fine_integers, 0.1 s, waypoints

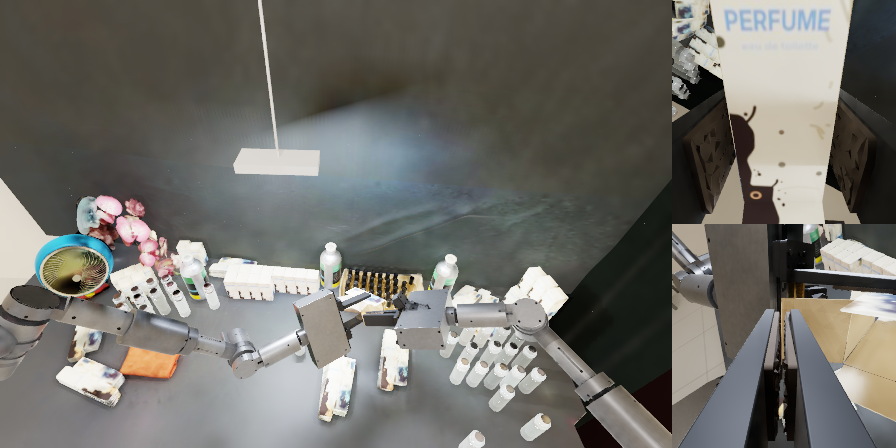R 465 -81 303, 23 87 -44, 84 -41 -36, 1. L 526 -79 264, 50 -86 1, 49 29 82, 36. Base. Camera 83 0 912, 75 0 -66, 1 -100 1
46537,-8080,30261,-19380,-9275,-8672,111,52644,-7893,26449,13163,8415,-637,3639,0,0,0

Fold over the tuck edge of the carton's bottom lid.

46519,-7937,30425,-19351,-9197,-8667,1848,52490,-8026,26395,13162,8353,-671,3290,-10,-9,-4
